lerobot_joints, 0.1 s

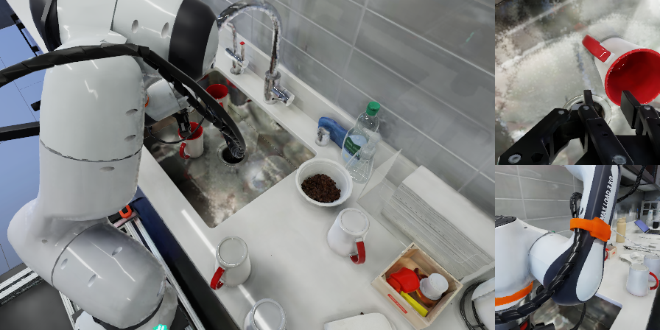R joints 22 31 25 -128 -44 156 107, 353 417 1, 12 2 -99, 40 91 7, 33. Camera 90 -270 805, 34 47 -82, 81 -59 0
{"j1.pos": 22.0, "j2.pos": 30.5, "j3.pos": 25.0, "j4.pos": -128.4, "j5.pos": -44.4, "j6.pos": 156.4, "j7.pos": 107.5, "grip.pos": 38}

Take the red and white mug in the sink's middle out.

{"j1.pos": 22.8, "j2.pos": 30.7, "j3.pos": 24.7, "j4.pos": -127.2, "j5.pos": -45.0, "j6.pos": 155.3, "j7.pos": 106.2, "grip.pos": 38}
